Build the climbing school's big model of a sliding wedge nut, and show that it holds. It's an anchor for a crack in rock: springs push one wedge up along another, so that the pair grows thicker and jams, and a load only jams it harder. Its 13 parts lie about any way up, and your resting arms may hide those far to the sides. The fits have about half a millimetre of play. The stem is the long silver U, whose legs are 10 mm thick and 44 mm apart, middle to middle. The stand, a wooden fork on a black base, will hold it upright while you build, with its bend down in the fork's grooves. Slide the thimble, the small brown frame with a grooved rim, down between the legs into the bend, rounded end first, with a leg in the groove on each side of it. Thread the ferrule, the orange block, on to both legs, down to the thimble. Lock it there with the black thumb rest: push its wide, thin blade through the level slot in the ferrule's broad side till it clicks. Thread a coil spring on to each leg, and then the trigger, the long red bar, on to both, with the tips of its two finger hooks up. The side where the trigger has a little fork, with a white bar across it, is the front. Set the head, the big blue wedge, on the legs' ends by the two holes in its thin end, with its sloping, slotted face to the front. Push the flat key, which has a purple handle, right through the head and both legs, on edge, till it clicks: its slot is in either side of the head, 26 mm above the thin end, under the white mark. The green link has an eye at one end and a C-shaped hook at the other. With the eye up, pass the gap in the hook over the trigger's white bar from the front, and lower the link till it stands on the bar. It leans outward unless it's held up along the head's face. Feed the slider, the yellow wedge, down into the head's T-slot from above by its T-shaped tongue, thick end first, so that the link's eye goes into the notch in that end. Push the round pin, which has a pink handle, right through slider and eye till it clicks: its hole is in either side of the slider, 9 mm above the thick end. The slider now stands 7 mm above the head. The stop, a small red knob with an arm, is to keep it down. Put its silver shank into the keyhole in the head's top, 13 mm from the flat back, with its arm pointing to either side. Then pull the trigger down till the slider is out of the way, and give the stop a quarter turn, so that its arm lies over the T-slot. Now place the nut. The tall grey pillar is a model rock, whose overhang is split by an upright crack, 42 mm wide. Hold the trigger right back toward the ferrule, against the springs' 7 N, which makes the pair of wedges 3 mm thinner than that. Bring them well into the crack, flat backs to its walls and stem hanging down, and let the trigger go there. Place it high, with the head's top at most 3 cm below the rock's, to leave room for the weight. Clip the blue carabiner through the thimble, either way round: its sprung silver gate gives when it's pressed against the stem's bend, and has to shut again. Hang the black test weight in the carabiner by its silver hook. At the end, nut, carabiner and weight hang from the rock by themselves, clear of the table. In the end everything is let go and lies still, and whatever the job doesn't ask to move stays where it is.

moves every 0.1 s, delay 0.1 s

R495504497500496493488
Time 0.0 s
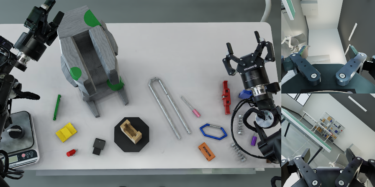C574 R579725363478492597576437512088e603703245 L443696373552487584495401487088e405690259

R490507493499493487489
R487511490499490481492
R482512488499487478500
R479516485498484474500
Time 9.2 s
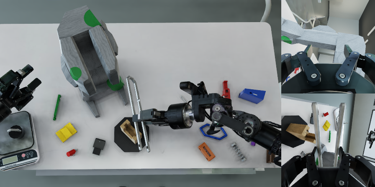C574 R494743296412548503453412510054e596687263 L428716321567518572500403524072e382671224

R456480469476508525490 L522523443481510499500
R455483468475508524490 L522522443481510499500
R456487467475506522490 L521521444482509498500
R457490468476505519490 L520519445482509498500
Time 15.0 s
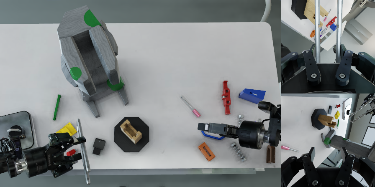C574 R553738293425560528436423495066e624666229 L459738276585542532508430571054e381666220

R562493519515505482500
R561492518514505482500
R557493515513504483500
R552492514512504485500
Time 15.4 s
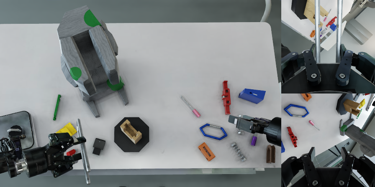C574 R578736300445570545418445485066e625657221 L459738276585542532508430571054e381666220

R547493511509504487500
R542494509507503488500
R536494508506503489500
R531493508506503491500
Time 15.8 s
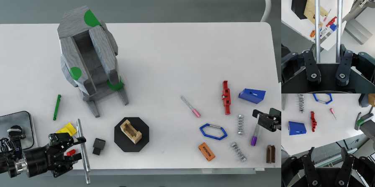C574 R595733304460573555409462484066e625653217 L459738276585542532508430571054e381666220

R518496504503501495500
R506499501
hold
hold
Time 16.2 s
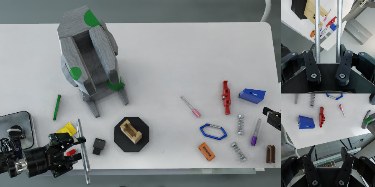C574 R600733305464573558407466484066e624651216 L459738276585542532508430571054e381666220

hold
L504497504500498497490e500503501
L513490514500493492490e500509503
L524481526498487485490e501518505
L532474534495482479490e502526508
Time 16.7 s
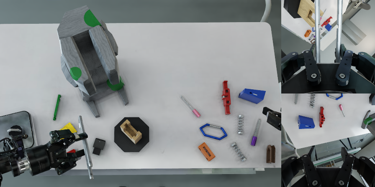C574 R600733305463573558407466484066e624651216 L464734282585533541493431572054e382670222

L535473537492478475490e505532512
L535477535487477474490e508536515
L534485528483479475490e511537516
L534494519480482477490e514537518
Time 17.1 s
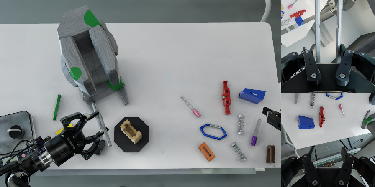C574 R600733305463573558407466484066e624651216 L476725297575515565447455572054e384682227

L536504508477486481490e516534518
L538509497477491485490e517530517
L536509489480496489490e516525515
L530508487484499493490e513518511
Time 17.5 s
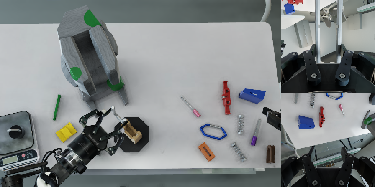C574 R600733305463573558407466484066e624651216 L489729298567523570430491570054e390693232

L519505491490500496490e509511507
L509501495497500498490e504505503
L503500498
hold
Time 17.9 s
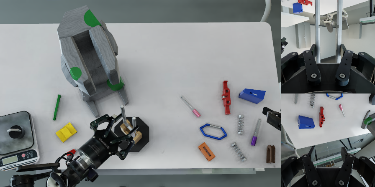C574 R600733305463573558407466484066e624651216 L493730296568527569429499570054e393697235

hold
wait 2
L501502499
L500505499499500499490
L499509499
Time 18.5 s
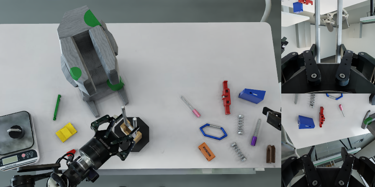C574 R600733305463573558407466484066e624651216 L494730295568526569429499571054e393698234

L499510499
L500507499e501507490
L500504499e501506491
L499503500
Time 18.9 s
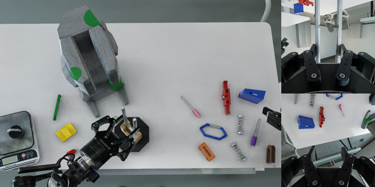C574 R600733305463573558407466484066e624651216 L494733295568526568429500571054e393699233

L499503500
L499502500
hold
hold
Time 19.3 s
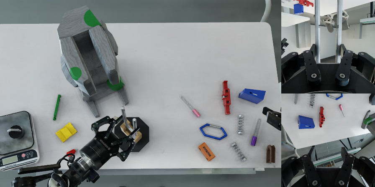C574 R600733305463573558407466484066e624651216 L494733295568527568429500571054e393700232

hold
L499506501499500500490
L499511501
L499508501
L501508499
L501508499e503508492
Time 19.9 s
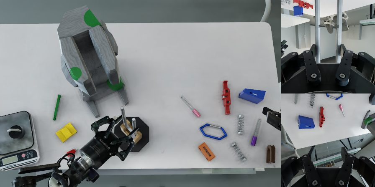C574 R600733305463573558407466484066e624651216 L493736296568527568429501570054e394701232

L501510498e503508491
L500506499
L500505499
L500506499
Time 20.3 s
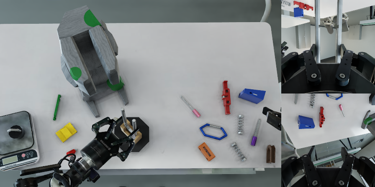C574 R600733305463573558407466484066e624651216 L493739295568527568429501570054e395703230

L500509499
L500509499
L500505500
hold
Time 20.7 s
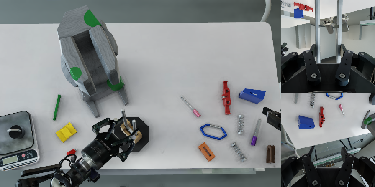C574 R600733305463573558407466484066e624651216 L493741295568527568429501570054e395704230

hold
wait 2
L500506499
L500512499
L500515499
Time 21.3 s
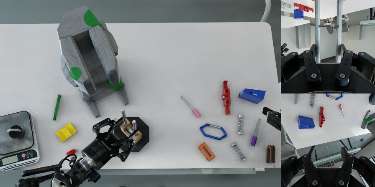C574 R600733305463573558407466484066e624651216 L493743295568527568429501570054e396704229

L500515499
L500512500
L501511500
L501507499500500499514
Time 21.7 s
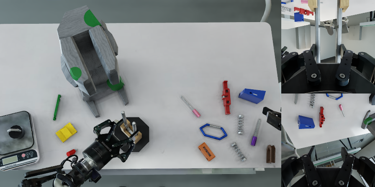C574 R600733305463573558407466484066e624651216 L493748295568527568429501570054e397706229

L500503499500500499512
L500502499499500500510
hold
hold
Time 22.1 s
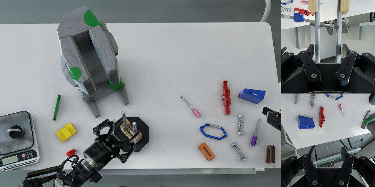C574 R600733305463573558407466484066e624651216 L493749295568527568429502570065e398707229

hold
hold
R503510494496501499471 L491497490
R507520488492501498471 L482493481
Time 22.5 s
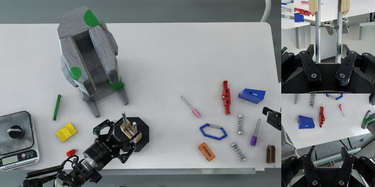C574 R600734304464574556407466485057e625652216 L493748294568526568429502570065e396705227

R511531482488502497481 L472506477497498503500
R514536480486503496500 L467518478494496505500
R517542475482503494500 L463535479491492507500
R520545473480503492500 L460546480489489508500
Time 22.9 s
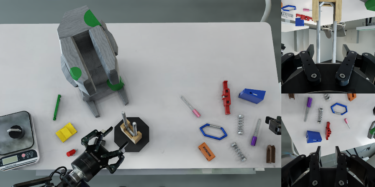C574 R605748295470586541405470495039e625656220 L481754286563534570425502566065e391700221

R522545472479503490500 L459550475489488508483
R523543472478503489500 L458547472490487507483
R522537472479504488500 L462542468489486507488e504503469
R520531473480504487500 L467537467489486507500e506504466
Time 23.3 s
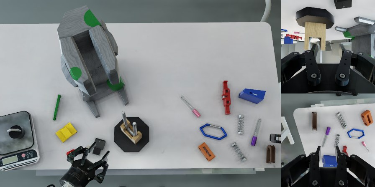C574 R615765283487598513401486508039e624663227 L464772276545551574414502551049e391700213

R514526473483504489500 L473531468488488506500
R509524474485504491500 L476529470488491507500
R504524482491502495500 L488523490493495504500
R500526492497500498500 L500521505496498502500e513514489
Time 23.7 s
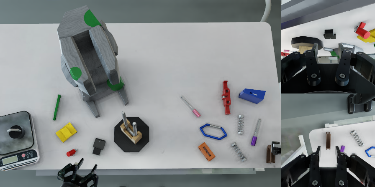C574 R620775273499600493401500514039e623669233 L455784266530564570408501539048e393701205

R500517497 L503511509e511512490
R499507497e498500504 L501503502
Re499496503
hold
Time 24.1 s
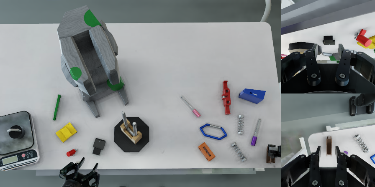C574 R620780272500600492401501514039e622671236 L456786269529565570408500538048e395704203

hold
hold
hold
hold
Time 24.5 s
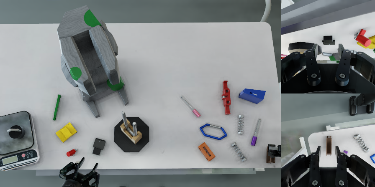C574 R620780272500600492401501514039e621672236 L456787269529565570408500538048e395704203

R500508499
R499515498500501500500
R499520496
R499520495
R500518496
